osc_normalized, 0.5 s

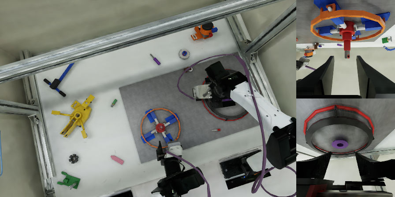R 329 -323 71, 4 -23 -97, 99 -13 7, 85. L 192 6 111, 90 -9 -42, 10 99 0, 43. Camera 233 70 956, 18 -5 -98, -28 -96 0

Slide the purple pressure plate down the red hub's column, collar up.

[-0.002, -0.002, 0.000, 0.001, -0.005, 0.001, -0.99, -0.003, 0.005, 0.002, 0.004, 0.000, 0.001, 0.00]
